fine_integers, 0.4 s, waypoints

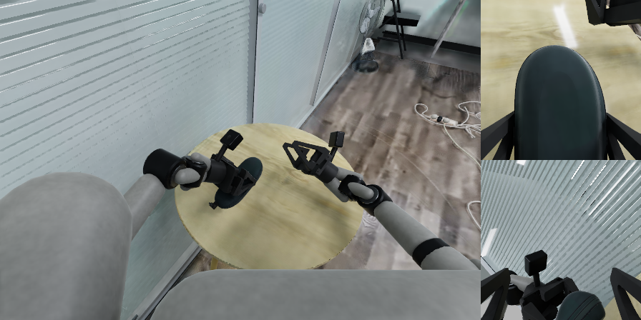R 531 -76 180, 37 81 46, 71 8 -70, 90. L 481 50 111, 36 -70 -61, -75 -61 25, 73. Base. Camera 62 59 610, 70 0 -72, 0 -100 0
53094,-7645,17967,-11361,-1296,-9739,8957,48130,5043,11149,22211,-9016,8944,7264,0,0,0

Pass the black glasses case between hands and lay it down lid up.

53108,-7633,17984,-11354,-1313,-9757,8966,51226,4093,14904,18616,-5747,10126,6638,-3,0,0
